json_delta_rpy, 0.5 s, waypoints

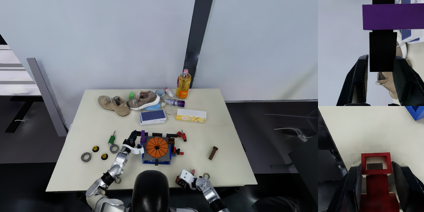R 216 -140 19, 27 69 -67, 94 -35 1, 33. L 410 127 160, 96 -28 -1, -1 0 -100, 26. Camera -84 -17 987, 66 2 -75, 7 -100 3

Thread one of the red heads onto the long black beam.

{"right": {"position": {"x": 0.9, "y": 1.7, "z": 34.6}, "rotation": {"roll": 0.8, "pitch": -0.1, "yaw": -0.1}, "grip": 0.00}, "left": {"position": {"x": 0.0, "y": -0.1, "z": 0.0}, "grip": 0.00}}
